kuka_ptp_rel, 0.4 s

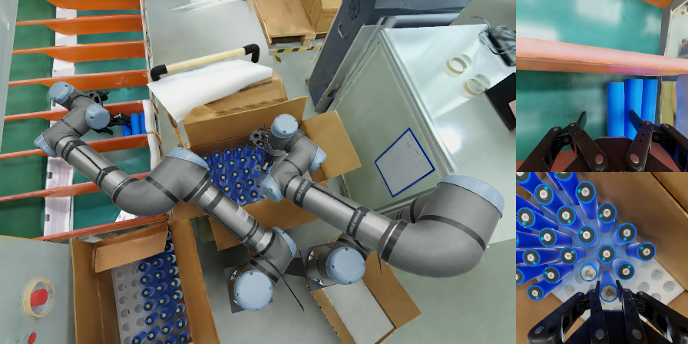R joints -55 -91 -121 -57 90 -14, 439 -11 152, 1 1 -100, 76 -65 0, 35. L joints -48 -157 -30 -90 77 39, 759 580 51, 6 -25 -97, 4 -97 25, 88. Camera 96 220 1083, 32 -18 -93, -23 -97 11

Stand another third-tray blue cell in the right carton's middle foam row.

R: PTP_REL {A1 -0.02, A2 0.09, A3 0.07, A4 -0.16, A5 0.01, A6 -0.02}
R: GRIP(0.0)
L: GRIP(87.4)
